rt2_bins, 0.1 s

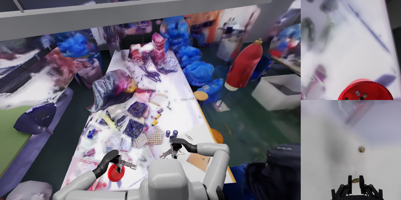R 327 -159 52, 0 0 -100, 97 26 0, 15. L 263 322 99, 0 0 -100, -96 27 0, 25. Camera -42 59 1247, 70 -4 -72, -8 -100 -3

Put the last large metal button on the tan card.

0 126 119 129 129 128 119 255 130 117 128 128 128 130 166
